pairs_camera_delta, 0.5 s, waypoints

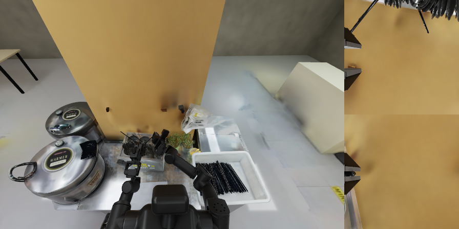R -144 166 1181, -31 -40 86, 83 33 46, 7. L -258 236 1078, 11 -78 61, -20 -62 -76, 31. Camera 1317, 3 -70 -71

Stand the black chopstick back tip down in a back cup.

R: position x=-22 y=+45 z=+46 rotation rx=-0.5 ry=-0.1 rz=+0.2 grip=-7 | L: position x=+0 y=+0 z=+0 rotation rx=+0.1 ry=+0.0 rz=+0.0 grip=+1
